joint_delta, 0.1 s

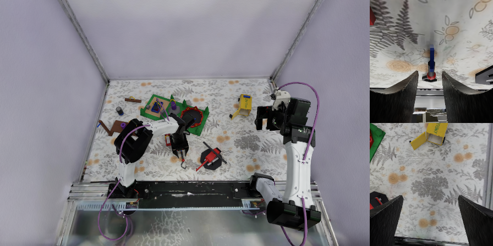R joints -14 55 65 -52 -14 -13, 253 -335 265, 76 7 -64, 9 -100 0, 87. L joints -44 113 72 -52 10 -56, 188 48 23, -13 -7 -99, 21 -98 4, 36. Camera -170 14 965, 51 2 -86, 0 -100 -2

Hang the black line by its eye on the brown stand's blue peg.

R500500500500500500501 L495502490512500500499
